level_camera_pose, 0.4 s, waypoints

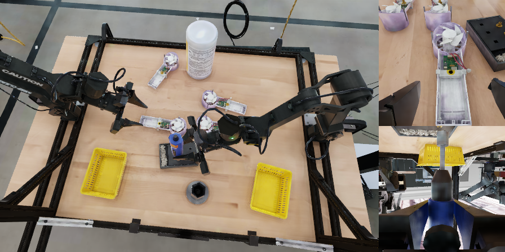R -37 662 179, -95 22 -23, 23 0 -97, 33. L -159 712 324, 84 52 -14, -16 0 -99, 65. Camera 790, 1 93 37, 100 -1 0
R491666295405522477523500403033 L460678331584552486484500401065

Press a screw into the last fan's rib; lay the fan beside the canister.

R491667295405522477523500403000 L460680331576564488484500401066
